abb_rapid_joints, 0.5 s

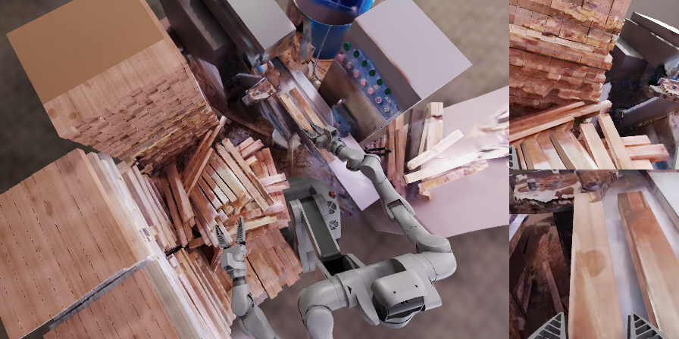R joints -53 -21 -20 -109 50 -59 -25, 678 -62 29, 77 29 -57, 29 -95 -10, 47. L joints 143 0 -60 -145 -65 25 -26, 290 465 147, 95 -1 -33, 10 -94 33, 119. Camera 310 341 1208, 18 -5 -98, -24 -97 0
T_ROB_R: MoveAbsJ [-52.8,-20.9,-20.1,-109.3,49.7,-58.6,-25.2], vmax, fine, tool0;
T_ROB_R: g_MoveTo 46.7;
T_ROB_L: MoveAbsJ [142.8,-0.2,-60.2,-145.2,-65.1,24.6,-25.7], vmax, fine, tool0;
T_ROB_L: g_MoveTo 118.8;

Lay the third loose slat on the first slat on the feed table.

T_ROB_R: MoveAbsJ [-52.7,-21.7,-20.9,-109.1,51.1,-57.4,-26.5], vmax, fine, tool0;
T_ROB_R: g_MoveTo 61.7;
T_ROB_L: g_MoveTo 118.7;
